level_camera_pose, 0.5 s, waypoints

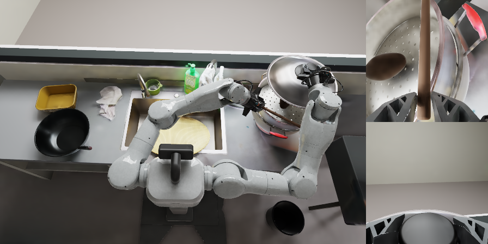R 588 715 658, 19 15 97, 98 0 -19, 50. L 399 880 545, 76 65 7, -44 59 -67, 13. Camera 1191, 0 89 46, 100 0 0
R647679415519515597598500481050 L600720386576565507456559433013

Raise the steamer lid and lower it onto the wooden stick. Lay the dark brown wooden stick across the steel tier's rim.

R647679414519515597598500481007 L600722386576565506455558432000
